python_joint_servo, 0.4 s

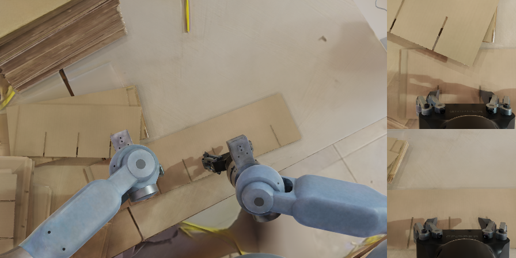R joints -56 50 -15 115 78 -25 67, 408 -179 34, 56 -6 -83, -11 -99 0, 79. L joints -1 -64 64 -90 -134 21 -69, 434 35 10, 15 -1 -99, -10 -100 -1, 77. Camera 122 49 1292, 27 -14 -95, -47 -88 0
right.servo_j([-0.976, 0.875, -0.261, 2.010, 1.369, -0.445, 1.168])
right.gripper.move(0.079)
left.servo_j([-0.010, -1.117, 1.113, -1.578, -2.340, 0.369, -1.201])
left.gripper.move(0.077)

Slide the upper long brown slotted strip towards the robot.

right.gripper.move(0.077)
left.servo_j([-0.023, -1.134, 1.137, -1.570, -2.356, 0.359, -1.195])
left.gripper.move(0.075)
